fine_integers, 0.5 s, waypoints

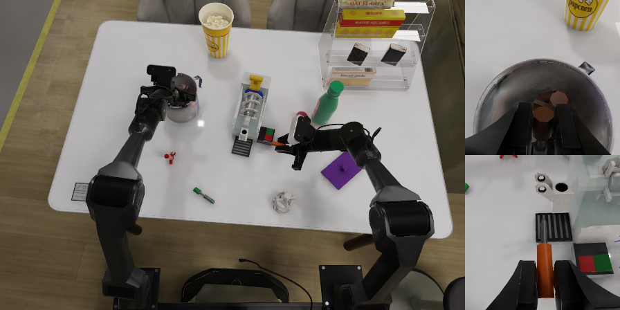R 402 -91 128, 16 75 -65, 98 -21 0, 11. L 570 243 144, 76 -6 -65, -10 -100 -1, 14. Camera 13 40 978, 38 1 -92, 6 -100 1
40238,-9122,12769,-19066,-15379,-8827,1148,56961,24327,14354,28218,-1435,13080,1443

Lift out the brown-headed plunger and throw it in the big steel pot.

40240,-9121,12779,-18964,-15415,-8913,0,56804,24155,14799,28012,-1217,13197,0
